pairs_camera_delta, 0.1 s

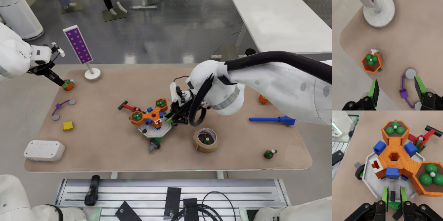R 11 33 747, -69 47 55, -12 -82 56, 25. L -504 -137 836, 13 34 93, 78 55 -31, 68. Camera 721, -2 -56 -83

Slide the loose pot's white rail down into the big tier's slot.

R: position x=+0 y=+0 z=+0 grip=+1 | L: position x=-35 y=-17 z=+28 rotation rx=-1.6 ry=-2.1 rz=-6.4
